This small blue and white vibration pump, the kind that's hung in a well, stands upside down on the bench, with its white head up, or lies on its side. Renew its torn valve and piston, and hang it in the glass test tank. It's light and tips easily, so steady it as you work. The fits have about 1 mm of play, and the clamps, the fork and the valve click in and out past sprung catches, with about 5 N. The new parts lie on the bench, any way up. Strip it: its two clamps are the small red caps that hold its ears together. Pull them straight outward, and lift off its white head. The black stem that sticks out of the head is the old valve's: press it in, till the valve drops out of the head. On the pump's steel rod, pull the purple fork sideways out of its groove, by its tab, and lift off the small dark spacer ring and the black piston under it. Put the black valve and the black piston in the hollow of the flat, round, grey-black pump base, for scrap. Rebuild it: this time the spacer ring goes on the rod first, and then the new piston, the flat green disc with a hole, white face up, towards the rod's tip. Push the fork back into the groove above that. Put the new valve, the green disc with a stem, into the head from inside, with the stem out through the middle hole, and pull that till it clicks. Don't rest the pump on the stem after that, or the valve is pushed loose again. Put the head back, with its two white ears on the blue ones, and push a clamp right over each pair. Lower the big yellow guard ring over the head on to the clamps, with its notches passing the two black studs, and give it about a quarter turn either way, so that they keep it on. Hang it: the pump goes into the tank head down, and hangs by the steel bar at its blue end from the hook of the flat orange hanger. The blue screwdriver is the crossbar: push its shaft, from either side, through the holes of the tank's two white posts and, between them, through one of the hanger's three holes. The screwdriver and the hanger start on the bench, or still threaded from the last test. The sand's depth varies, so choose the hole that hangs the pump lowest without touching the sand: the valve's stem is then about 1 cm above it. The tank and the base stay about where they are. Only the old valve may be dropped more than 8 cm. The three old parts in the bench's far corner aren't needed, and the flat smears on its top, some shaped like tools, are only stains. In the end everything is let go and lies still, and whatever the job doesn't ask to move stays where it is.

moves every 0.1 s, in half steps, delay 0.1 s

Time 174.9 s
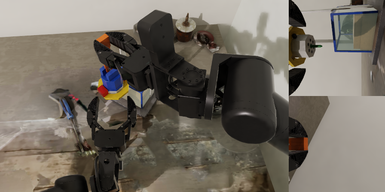C560 R475600341431522569570500571026e591610263 L475652332498494600400500498084e400630238

L454516439447490486468
L443498460445488482475
L438498474447486482490
L431502489447486484500
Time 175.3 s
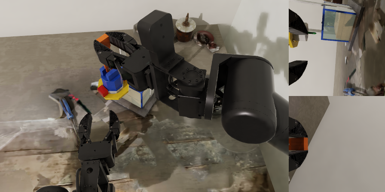C560 R475600341431522569570500571026e591610263 L464656321491532594401508488054e390618235

L430502501447488484500
L427504515449486485500
L426508525449486485500
L427520537449486487500
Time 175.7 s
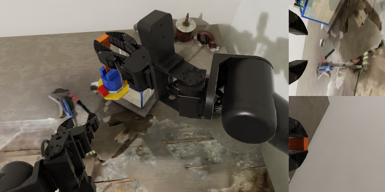C560 R475600341431522569570500571026e591610263 L450661320489570570404511474053e382599238

L425528545449484487500
L434540556449484485500
L444552562449484485500
L460568565449482485500e577604585
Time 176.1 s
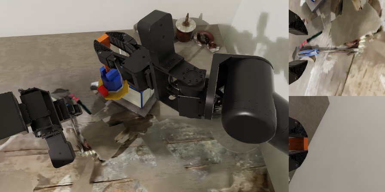C560 R475600341431522569570500571026e591610263 L436671327492593535408507461053e385597244

L471576568449482485500e603590609
L489562549461488485500
L492542538475492490500
L497522518488496495500
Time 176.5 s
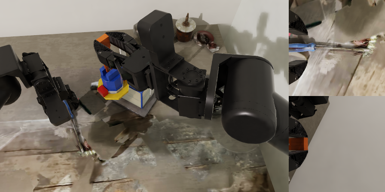C560 R475600341431522569570500571026e591610263 L430684337499600504413501451053e400612261

L502506504
hold
L506502498
L504502498
L504502498
L504504498
L504504498
L506502498
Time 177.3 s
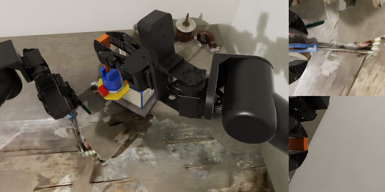C560 R475600341431522569570500571026e591610263 L429685339500600500414500450053e404612265

L506502498
L506502498
L502512500496498498500
L500522502494496496500
L500536502494498498500
L502546500
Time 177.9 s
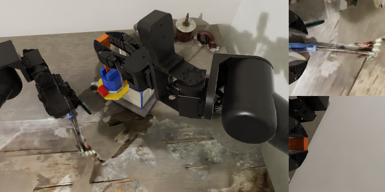C560 R475600341431522569570500571026e591610263 L429688340501600498414500448053e406612266

L504540498
L502532496
L504518496
L504508496
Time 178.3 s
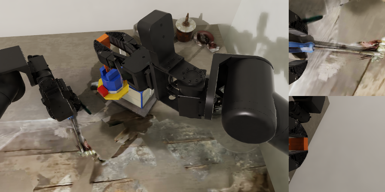C560 R475600341431522569570500571026e591610263 L429695340501600498414500448053e409614268

L504504498
L504504498
L504502498
L504502498
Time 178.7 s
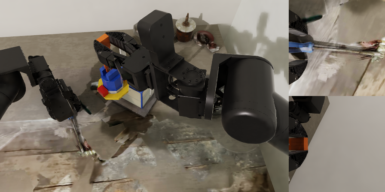C560 R475600341431522569570500571026e591610263 L429695340501600497415500448053e409614268

L504502498
L504502498
R498498502e496502500 L504502498
R496494504502494500490e490510499 L504502498
R494492506504488500490e484520495
R499498512502488502490e480530493
R505504514500486502490e477534490
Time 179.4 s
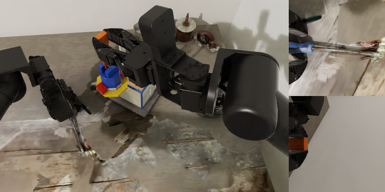C560 R474598342427520565566497575026e589613263 L429695340501600497414500448053e409614268

R513514517496488500490e477534488
R519520519494492500490e479530489
R517520513494494502490e483526491
R512516507494496502490e488518493
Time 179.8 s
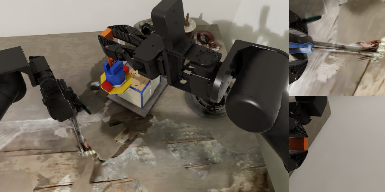C560 R477600345422521559559498580026e585618261 L429695340501600497414500448053e409614268

R504510502e492508497
R498504500
R496504498
R496504498
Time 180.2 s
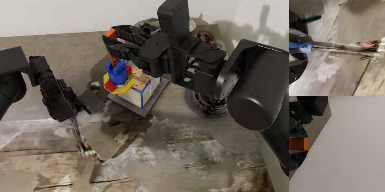C560 R478602346421522557559500581026e584620260 L429695340501600497414500448053e409614268

R498504498
R498504498
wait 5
L500500500500500498460
Re508492503 L500500500500500498460
Re508492503 L498500500500498500460
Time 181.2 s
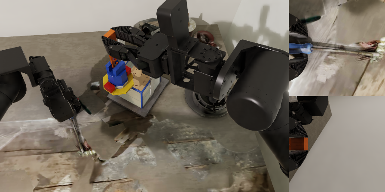C560 R477602346421522557558500581026e584620260 L429695340502600497414500449034e409614268

R504498504 L498500500500498500476
R504498504 L496500500500498500478
R504498504 L496500500500498500478
L496500500500500500478
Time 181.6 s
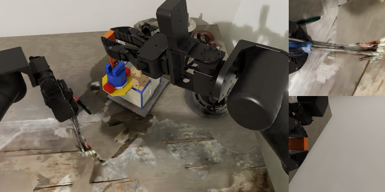C560 R477602346421522557558500581026e585619260 L430695339502600497414500448023e409614268

R507500513 L496478502
R513500521 L496456502
R520500531 L500422528513492489490
R524500536 L503402550522488477490
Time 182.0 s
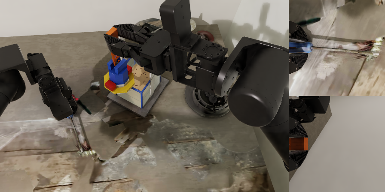C560 R479602349421522557558500581026e586618261 L430690340504600498414502448023e407613267

R525500540e519472509 L503404570532484466490
R524500538e519472509 L508412589541480457490
R526500538 L504418588543478453490
R524500538 L504420588541476453490
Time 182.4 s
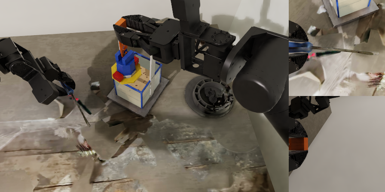C560 R484602356421522557558500581026e588614262 L434671355530592524427539444023e401609263

R525502540502500502490 L500422586539476454490
R524502538 L502420588541478455490
R524512536e508482507 L500420588541478455490
R522516534e508482507 L504422586541478455490
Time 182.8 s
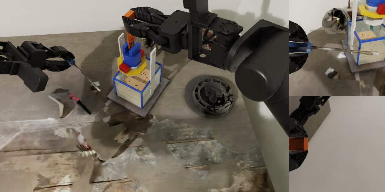C560 R489603364420520557558500581026e589612263 L436654374553564556456577453023e399610260

R517530523 L506424587539478454490
R509540515 L504424586539478452490
R504546504 L511442571528484466490
R500550500 L519464553517490479490
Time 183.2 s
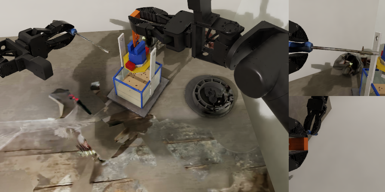C560 R492608369421520557558499581026e589611263 L439639391558527577490596474023e404615263

R498544498 L526476538511494491490
R500538498 L528494526
R498520498 L515494515
R498508498e506496500 L502494506
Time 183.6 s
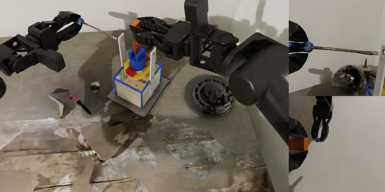C560 R492615369421520557558500581026e589614262 L445635398557518580497598480023e410616267

Re506492502 L494496504
L496496502
L496496502
L496496502
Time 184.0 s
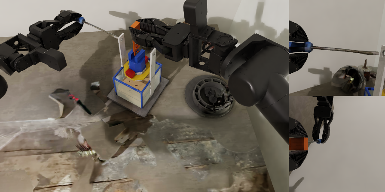C560 R491616368420521557558500581026e590613262 L445635398557518580497598480023e410616268

L494498502
L494498502
L494498502
L494498502
L498498498
L502498496
hold
L500498498
